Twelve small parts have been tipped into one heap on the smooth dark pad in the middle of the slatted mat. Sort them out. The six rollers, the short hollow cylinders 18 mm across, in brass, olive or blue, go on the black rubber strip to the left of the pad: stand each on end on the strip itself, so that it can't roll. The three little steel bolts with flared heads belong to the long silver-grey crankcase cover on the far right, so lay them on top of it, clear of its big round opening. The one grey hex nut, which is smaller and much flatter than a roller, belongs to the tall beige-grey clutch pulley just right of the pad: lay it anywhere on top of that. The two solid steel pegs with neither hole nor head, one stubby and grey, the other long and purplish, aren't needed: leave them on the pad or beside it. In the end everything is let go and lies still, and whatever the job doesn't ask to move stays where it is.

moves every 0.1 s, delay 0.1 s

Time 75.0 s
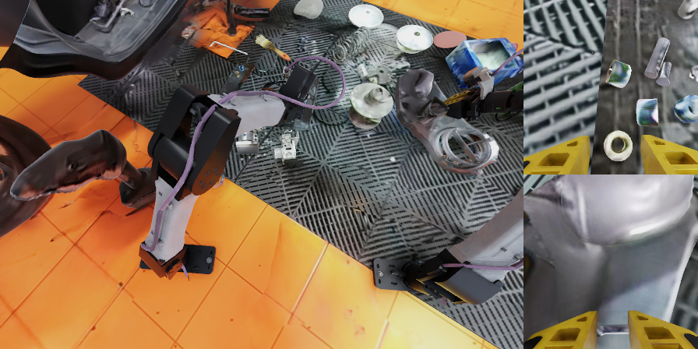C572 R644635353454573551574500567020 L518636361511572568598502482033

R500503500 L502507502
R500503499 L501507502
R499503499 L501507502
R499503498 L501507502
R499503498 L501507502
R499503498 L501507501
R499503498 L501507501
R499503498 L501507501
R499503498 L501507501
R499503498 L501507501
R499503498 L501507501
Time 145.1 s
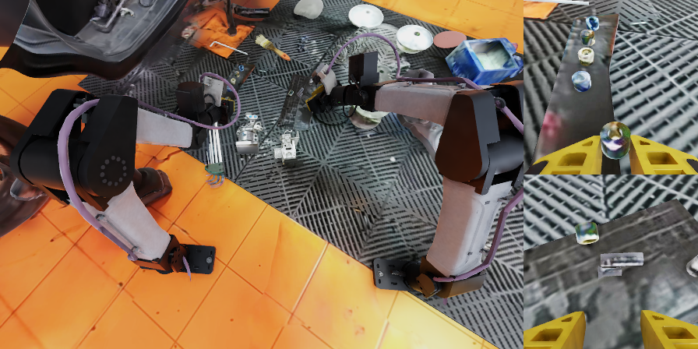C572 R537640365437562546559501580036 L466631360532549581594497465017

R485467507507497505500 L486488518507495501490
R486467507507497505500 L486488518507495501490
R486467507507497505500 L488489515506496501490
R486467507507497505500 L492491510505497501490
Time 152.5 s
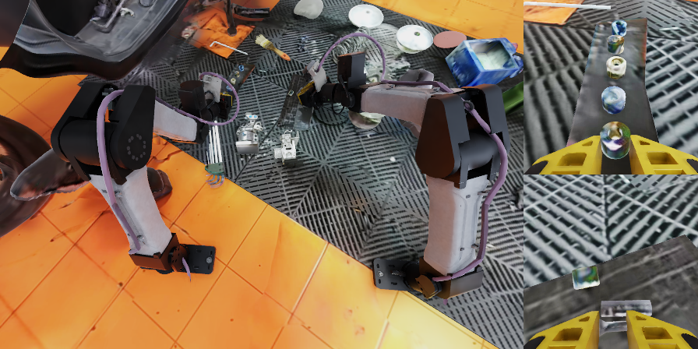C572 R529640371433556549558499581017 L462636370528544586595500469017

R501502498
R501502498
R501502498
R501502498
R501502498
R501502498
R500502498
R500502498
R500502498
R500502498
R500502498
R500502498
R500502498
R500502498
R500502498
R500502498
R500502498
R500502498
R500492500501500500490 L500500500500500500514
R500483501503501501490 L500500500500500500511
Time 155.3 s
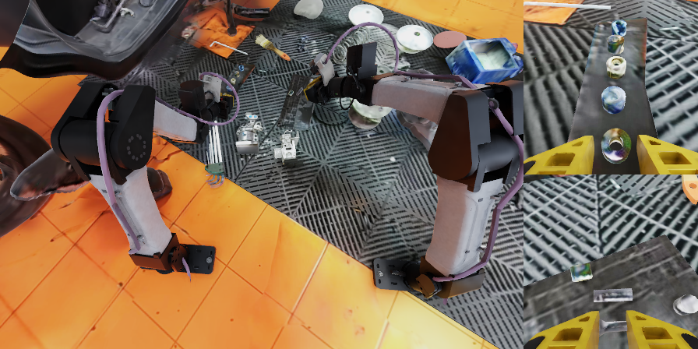C572 R535634371435558549561501579017 L462636370528544586595500469028

R543449518505512497490 L504445509509500497500
R545449516504513496490 L511449513505498493500
R546448515504513496490 L518460516499497489500
R545448514505513496490 L521471515495496487500
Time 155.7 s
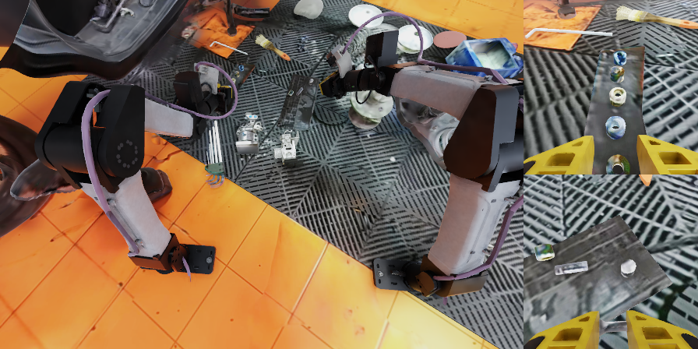C572 R548631373442563551568504573017 L462626373528539588595498470028

R547448512505513495490 L524481511491496487500
R549449511504514495490 L525487508488495487500
R546450510504513495490 L522490508488494487500
R547451508504513495490 L522492507487493487500
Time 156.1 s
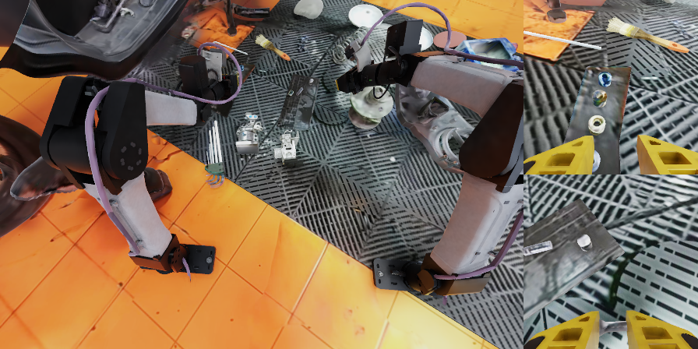C572 R561628374450569553576506565017 L469622378531542585595485473028

R549452505504514494490 L521497506485493488500
R547453504504513494490 L521500504485493489500
R548453502504513494490 L522504503484492489500
R550453501503514494490 L523508500483492489500
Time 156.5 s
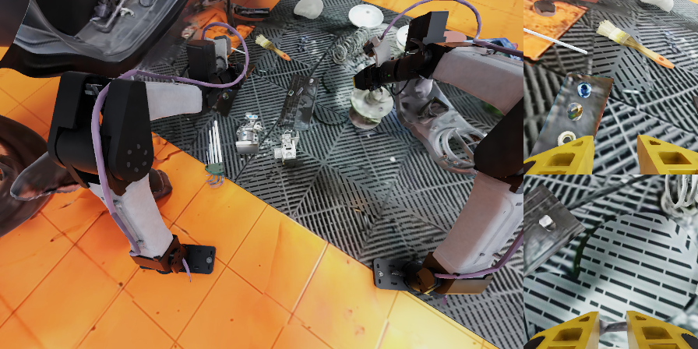C572 R574626373458574553582506557017 L476618381532547582594472480028

R548455499503513494490 L521509500483492490500
R549456497502513494490 L522508499483491490500
R550458494501514494490 L522506498483490490500
R547459493501513494490 L521505497484491491500
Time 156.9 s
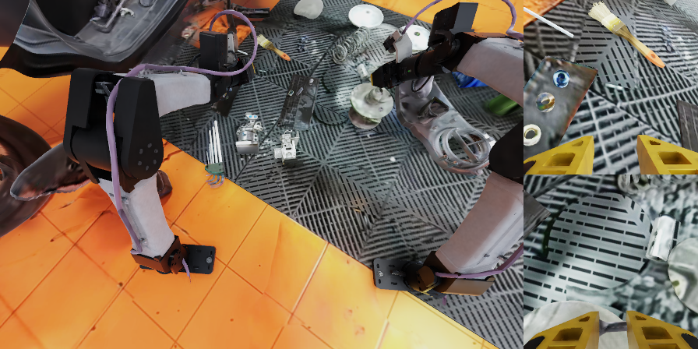C572 R587624371465578552588507547017 L482619382532555577591460490028

R548459491502513493490 L522505495484490491500
R548458490502513493490 L522506494484489491500
R545457490502512493490 L520506494484489492500
R546458488502513493490 L521506492484489493500
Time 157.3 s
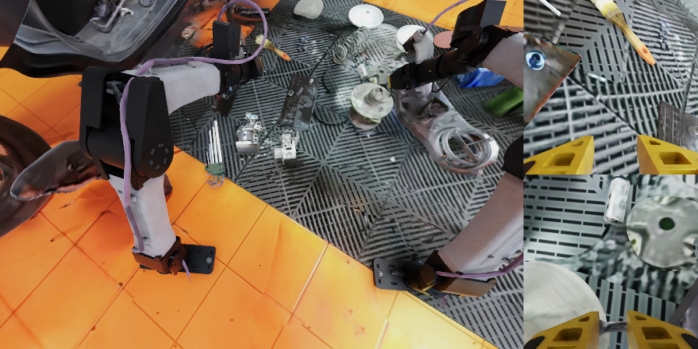C572 R600623366473583549592508537017 L490618381533562572587451503028

R547459486501513493490 L521506491483489493500
R544460486501512493490 L519505490484489494500
R545462483501513493490 L520506487484488494500
R545462481501513492490 L519507485483487495500
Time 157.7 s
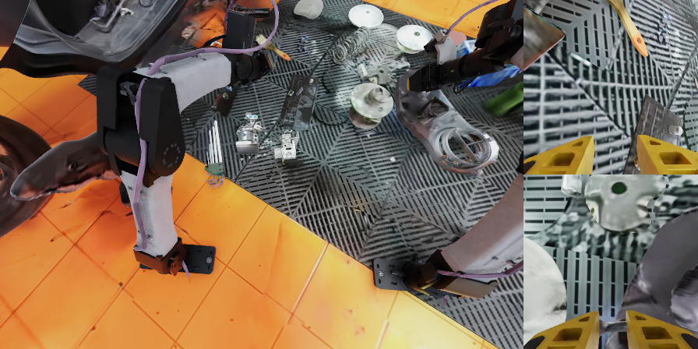C572 R612621360480587545596508527017 L496618380532568566582445517028

R542463480501512492490 L518507485484487495500
R542466477499513493490 L518506484484487496500
R541470474498513493490 L517506481483486496500
R539472473498512493490 L516506482484486497500
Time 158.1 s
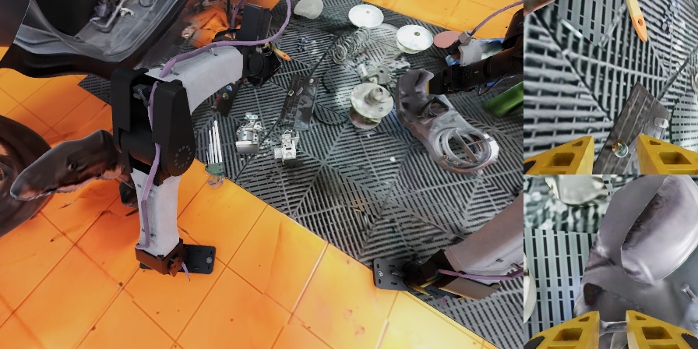C572 R623619354486590541598507517017 L503618377531575559576443532028

R539472472498513493490 L516506479484485497500
R539474469497513493490 L515507476484485498500
R536477469497512493490 L513508476484485499500
R532486476497510493490 L512514481486486500500
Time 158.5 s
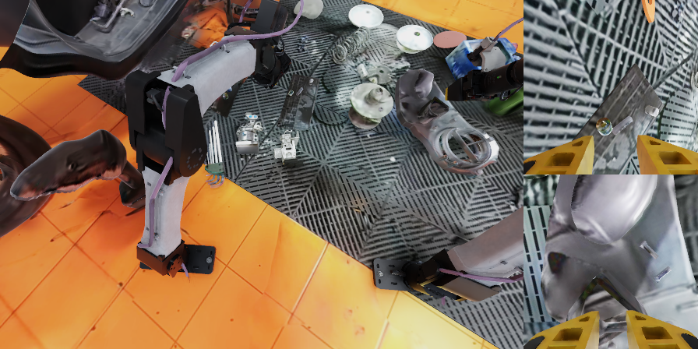C572 R634618345492593536600507506017 L510617373529580552569445547028

R527492485499509494490 L509519486488488501500
R523494492500507494490 L506523489490489502500
R520496496500506494490 L504522491491491502500
R518497497500505494490 L503515493493493502500
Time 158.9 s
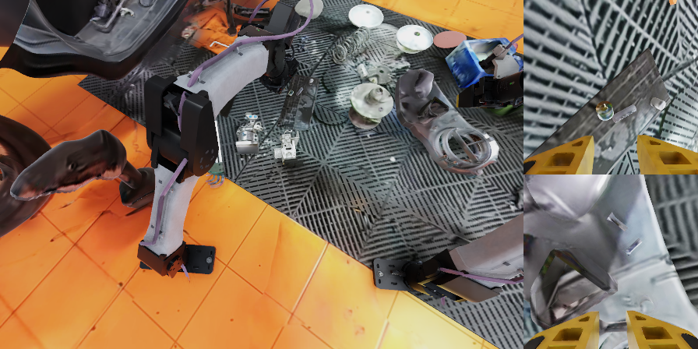C572 R640620341495595532600505500017 L514622370525585547563449559028

R516499500501505495490 L503510496496495502500
R515501503501504495490 L502508498498496502500
R514502505501504495490 L502509498498497502500
R514502507502504495490 L503511499498497502500
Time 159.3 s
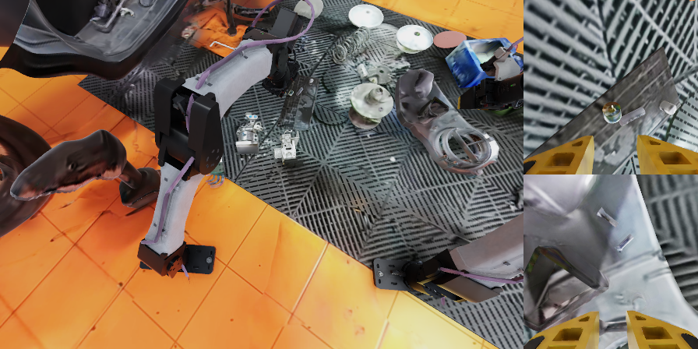C572 R642621340496595531600505498017 L514625370524586544561451563028

R515499508503503495490 L504512500499498502500
R516495509504503494490 L503510499499498502500
R515492509504503494490 L503506499
R514489508504503494490 L503503499
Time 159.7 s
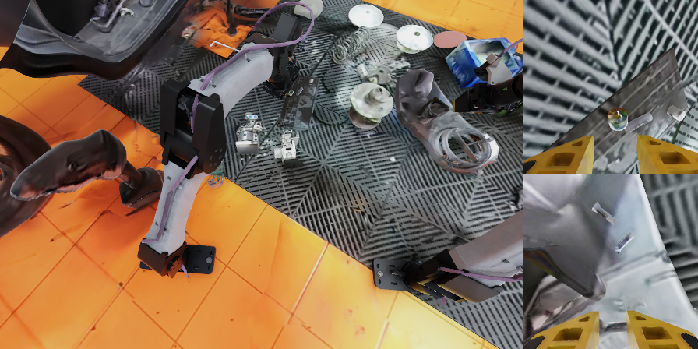C572 R642625340495596529600506498017 L515628370524587543560452564028

R514487508504503494490 L503501499
R513487507504503494490 L503500498
R513488506504503494490 L502501498
R512489505503503494490 L502501498
